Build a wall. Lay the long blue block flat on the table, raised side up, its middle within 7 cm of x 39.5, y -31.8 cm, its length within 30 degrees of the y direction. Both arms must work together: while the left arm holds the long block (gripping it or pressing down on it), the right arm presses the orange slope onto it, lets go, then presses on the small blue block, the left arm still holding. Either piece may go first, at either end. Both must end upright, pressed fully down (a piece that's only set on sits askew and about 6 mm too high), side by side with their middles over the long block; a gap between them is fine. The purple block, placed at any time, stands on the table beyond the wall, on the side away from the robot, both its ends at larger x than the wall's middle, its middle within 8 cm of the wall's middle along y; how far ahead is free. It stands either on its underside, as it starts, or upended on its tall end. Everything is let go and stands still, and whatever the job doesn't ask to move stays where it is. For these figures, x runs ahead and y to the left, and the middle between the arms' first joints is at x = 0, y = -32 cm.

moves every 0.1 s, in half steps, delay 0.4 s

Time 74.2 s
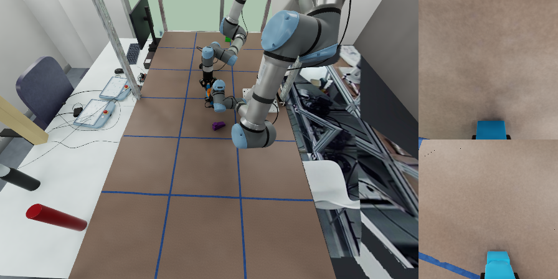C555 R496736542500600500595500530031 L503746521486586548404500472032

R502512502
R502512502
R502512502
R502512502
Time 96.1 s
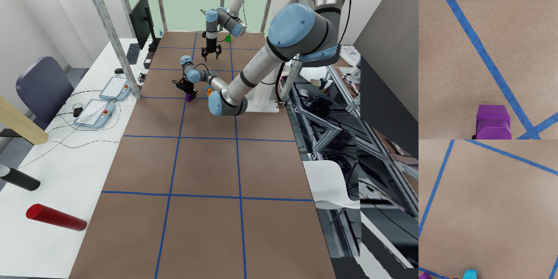C555 R503693574500600500595500530088 L461742526500600500418500558032

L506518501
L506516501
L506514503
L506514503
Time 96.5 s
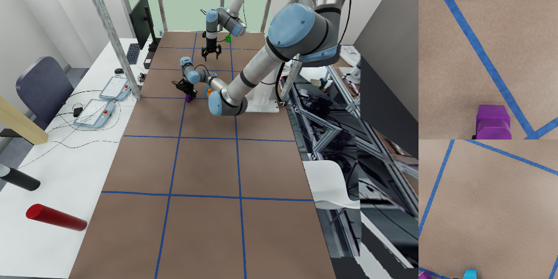C555 R503693574500600500595500530088 L461743525500600500418500558032

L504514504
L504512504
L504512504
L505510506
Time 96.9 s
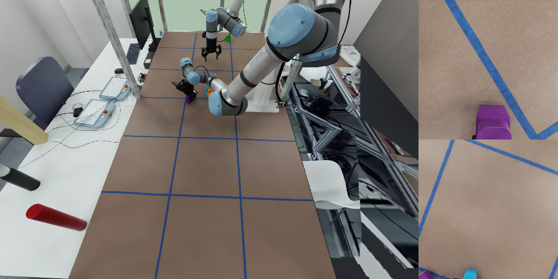C555 R503693574500600500595500530088 L461745525500600500418500558032

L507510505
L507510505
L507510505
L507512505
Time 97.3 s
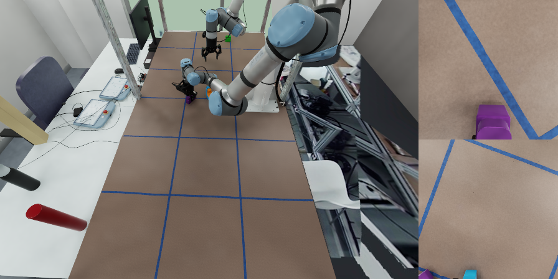C555 R503693574500600500595500530088 L461746524500600500418500558032

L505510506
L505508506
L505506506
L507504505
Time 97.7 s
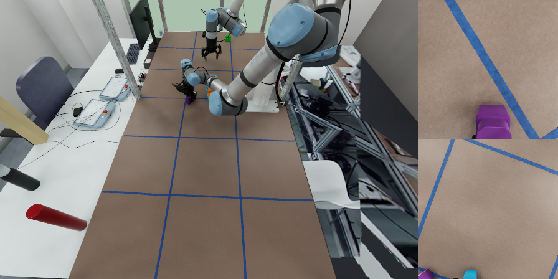C555 R503693574500600500595500530088 L461747524500600500418500558032

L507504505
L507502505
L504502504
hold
